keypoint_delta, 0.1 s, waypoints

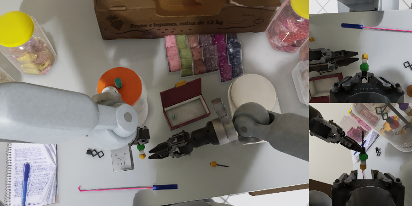R -6 893 153, -93 25 -27, 4 79 61, 32. L -42 862 179, 15 99 8, -98 16 -13, 12. Camera 980, 0 95 33, 100 0 0

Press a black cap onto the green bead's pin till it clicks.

R526489497494507516508519512 L507482515509499499484503502
